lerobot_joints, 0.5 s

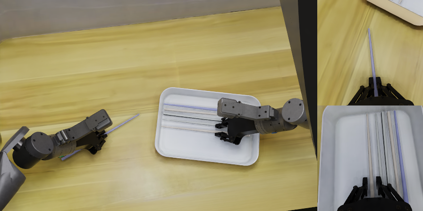R joints 17 61 -51 -90 23 11 47, 331 -204 23, 9 62 -78, 97 -24 -8, 17. L joints -21 50 55 -99 -22 33 -30, 362 118 12, 22 -54 -81, -93 -38 0, 6. Camera 150 -11 1100, 25 -3 -97, -13 -99 0
{"right_j1.pos": 17.4, "right_j2.pos": 61.0, "right_j3.pos": -51.1, "right_j4.pos": -89.7, "right_j5.pos": 22.6, "right_j6.pos": 10.9, "right_j7.pos": 46.9, "right_grip.pos": 24, "left_j1.pos": -20.9, "left_j2.pos": 50.2, "left_j3.pos": 54.9, "left_j4.pos": -99.4, "left_j5.pos": -22.5, "left_j6.pos": 33.0, "left_j7.pos": -30.0, "left_grip.pos": 8}

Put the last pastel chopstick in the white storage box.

{"right_j1.pos": 17.6, "right_j2.pos": 62.4, "right_j3.pos": -50.9, "right_j4.pos": -90.7, "right_j5.pos": 23.2, "right_j6.pos": 11.3, "right_j7.pos": 47.5, "right_grip.pos": 24, "left_j1.pos": -22.1, "left_j2.pos": 51.5, "left_j3.pos": 53.6, "left_j4.pos": -103.9, "left_j5.pos": -24.3, "left_j6.pos": 37.8, "left_j7.pos": -30.7, "left_grip.pos": 0}
